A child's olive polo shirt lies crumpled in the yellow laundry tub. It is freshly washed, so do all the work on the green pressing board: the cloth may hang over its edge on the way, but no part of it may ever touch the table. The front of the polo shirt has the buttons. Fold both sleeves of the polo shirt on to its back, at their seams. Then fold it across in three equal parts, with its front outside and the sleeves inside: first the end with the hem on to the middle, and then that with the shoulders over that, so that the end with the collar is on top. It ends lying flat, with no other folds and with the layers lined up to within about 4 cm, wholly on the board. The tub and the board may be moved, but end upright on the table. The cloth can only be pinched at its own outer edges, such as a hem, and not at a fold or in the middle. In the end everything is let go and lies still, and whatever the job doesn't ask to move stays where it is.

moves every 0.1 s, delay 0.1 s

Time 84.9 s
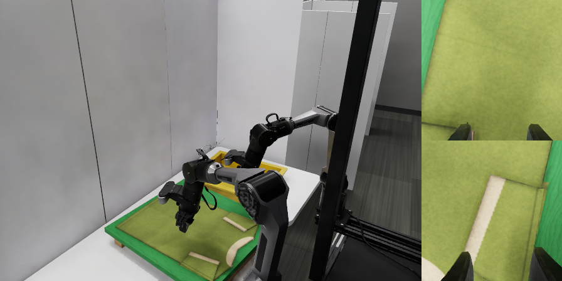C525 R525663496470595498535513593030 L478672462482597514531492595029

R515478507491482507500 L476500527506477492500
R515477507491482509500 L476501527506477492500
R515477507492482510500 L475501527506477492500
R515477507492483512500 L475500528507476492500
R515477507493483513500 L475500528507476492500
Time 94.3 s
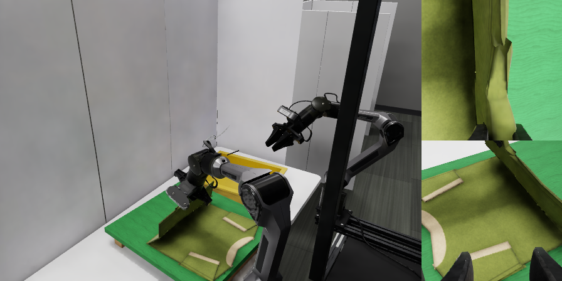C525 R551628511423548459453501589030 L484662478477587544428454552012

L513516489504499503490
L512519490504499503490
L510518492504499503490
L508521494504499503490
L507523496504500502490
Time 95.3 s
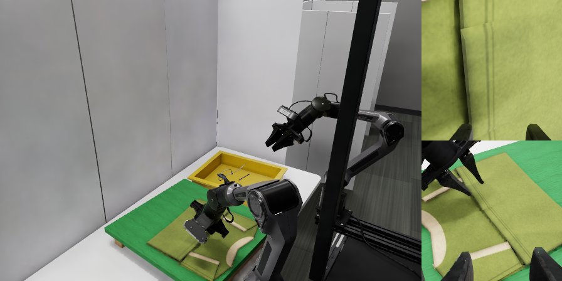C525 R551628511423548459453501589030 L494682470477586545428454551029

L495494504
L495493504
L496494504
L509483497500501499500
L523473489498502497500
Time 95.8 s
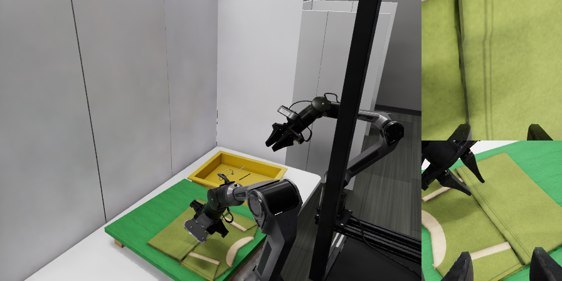C525 R551628511423548459453501589030 L494681470476586546428453551029

L535480484492505491500
L539493482487506487500
L539502484484508484500
L539504486484508484500
L528503490488507488500
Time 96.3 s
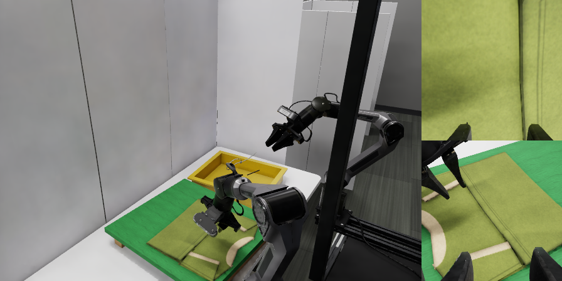C525 R551628511423548459453501589030 L508677465493594534427472562029

L525504491489506489500
L523504492490506489500
L523504492489506489500
L518502493492504491500
L515501494493504492500
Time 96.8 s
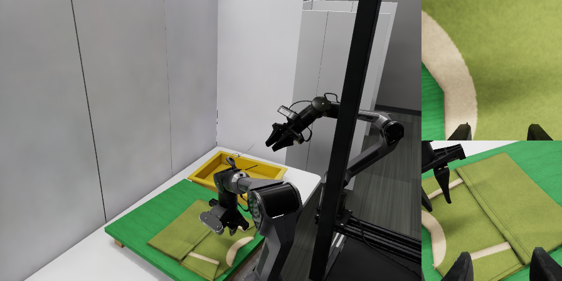C525 R551628511423548459453501589030 L515678463507597521429490570029

L514501495493504493500
L514501495493504493500
L514501495493503493500
L514501494494503493500
L513501494494503493500
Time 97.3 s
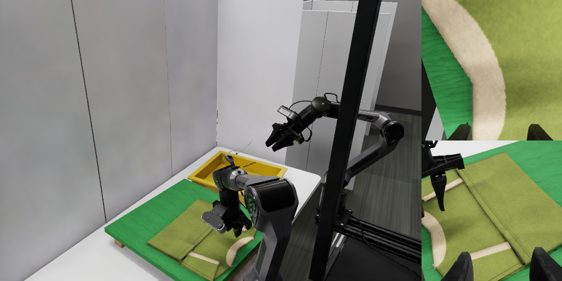C525 R551628511423548459453501589030 L519679461513598514431499572029

L511500495495503494500
L508499497496502496500
L506499497498501497500
L505499497
L505499497
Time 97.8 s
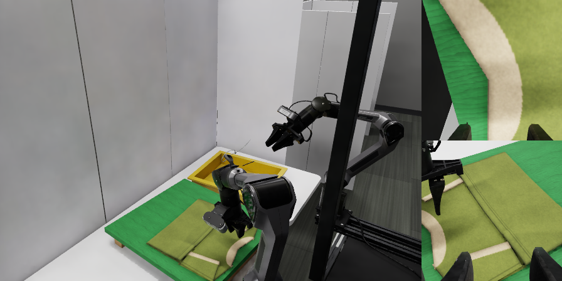C525 R551628511423548459453501589030 L521679461517598510432504574029

L505499497
L504499498
L503499499
L501499499
hold
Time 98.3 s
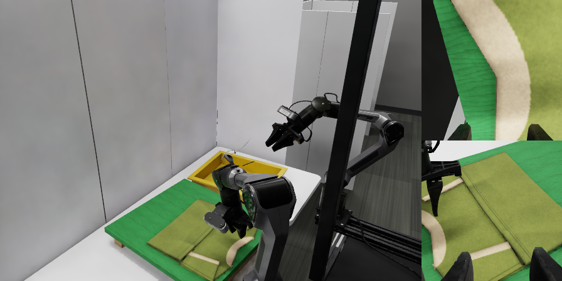C525 R551628511423548459453501589030 L522679460519598509433507574029

hold
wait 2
L503511504
L505521507
L506527508
L504525507
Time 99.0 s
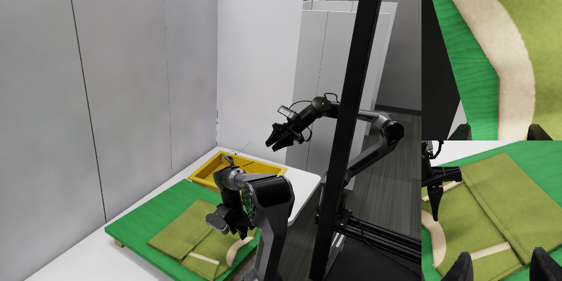C525 R551628511423548459453501589030 L523683461520598508434507574029

L503521505500498501500
L503518503
L503516502
L502515501
L502514501
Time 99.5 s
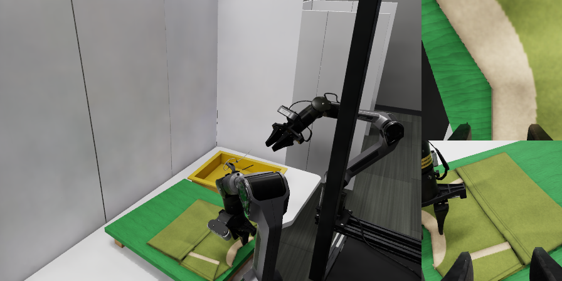C525 R551628511423548459453501589030 L525689463519598509433506574029

L502513501
L502513501
L502511500
L502509500
L501506499
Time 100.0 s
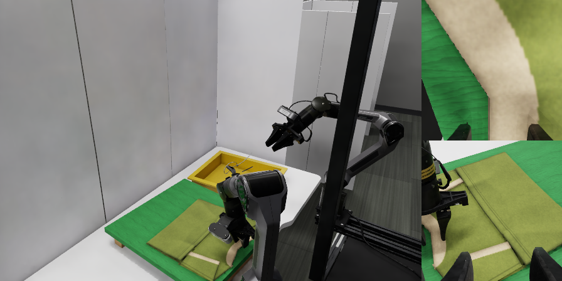C525 R551628511423548459453501589030 L525692464519598509433506574029

L500505499500499500470
L500505498499499500470
L500505498499499500485
L500504499499499500489
L500502499500499500489
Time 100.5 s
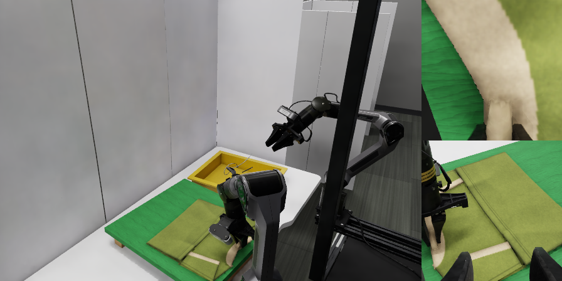C525 R551628511423548459453501589030 L526693463519598509433507574012

L500501499500499500489
hold
hold
hold
hold
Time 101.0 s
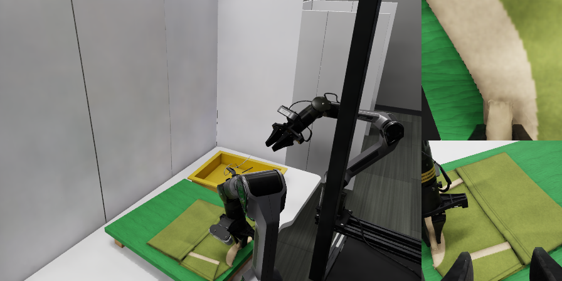C525 R551628511423548459453501589030 L526693463519598509432507573012

L497481500507499503490
L494461500514498507490
L488444504519497510490
L484438507520496511490
L479437510518495511490
L475436514518494511490
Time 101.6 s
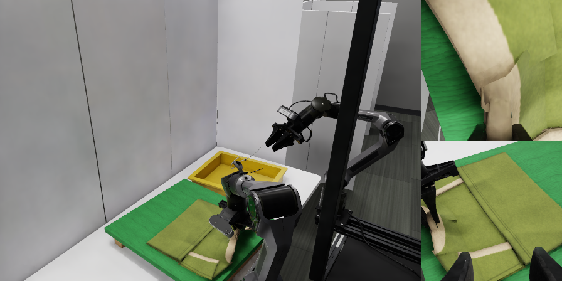C525 R551628511423548459453501589030 L522675466508594533429482568012

L468439519516494513490
L463442522515494514490
L461454524512495513490
L461463523509496511490
L463471523507496509490
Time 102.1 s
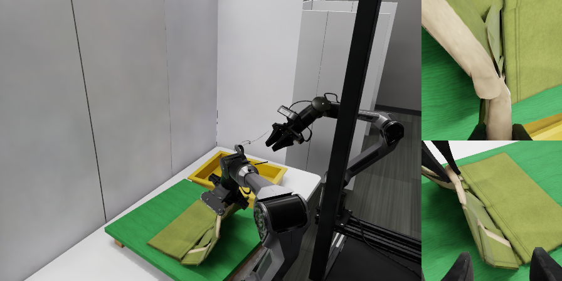C525 R551628511423548459453501589030 L509657474491587549427461557012

L461481525505497507490
L460488527503498505490
L460493527501498504490
L463500526499499500490
L464505525498499498490
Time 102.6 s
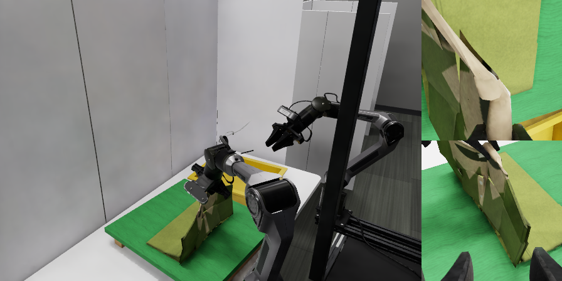C525 R551628511423548459453501589030 L494656484485586548426458553012

L466509524496499497490
L470514521494500495490
L472518519493500493490
L473520517493500493490
L475522516492500492490
